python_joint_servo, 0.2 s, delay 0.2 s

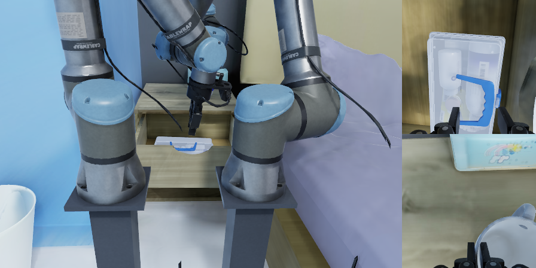R joints -69 -115 -104 -26 82 20, 707 -76 105, 47 1 -88, -1 -100 -2, 8. L joints 26 -93 143 -136 -78 25, 303 -30 15, 14 15 -98, -99 0 -14, 46. Camera -564 15 376, 91 -8 -40, -7 -100 4
right.servo_j([-1.197, -2.010, -1.812, -0.448, 1.432, 0.343])
right.gripper.move(0.008)
left.servo_j([0.453, -1.616, 2.497, -2.366, -1.362, 0.433])
left.gripper.move(0.046)

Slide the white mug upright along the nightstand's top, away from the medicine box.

right.servo_j([-1.247, -2.033, -1.782, -0.452, 1.453, 0.297])
right.gripper.move(0.000)
left.gripper.move(0.045)
